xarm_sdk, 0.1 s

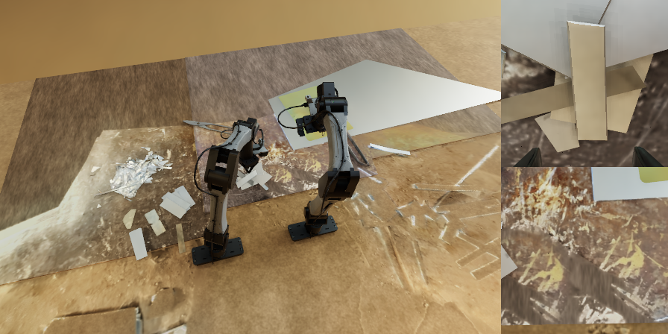R 274 -246 309, 47 -1 -88, 0 -100 1, 98. L 312 7 97, 1 -1 -100, -94 -34 0, 45. Camera -450 184 1130, 58 -15 -80, -24 -97 0
right.set_servo_cartesian([273.5, -246.3, 309.5, 179.3, -28.1, 0.5])
right.set_gripper_position(850)
left.set_servo_cartesian([311.6, 7.1, 96.6, -179.9, -0.6, -70.4])
left.set_gripper_position(386)

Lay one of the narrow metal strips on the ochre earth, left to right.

left.set_servo_cartesian([305.0, 8.7, 65.8, -180.9, 0.6, -68.5])
left.set_gripper_position(382)
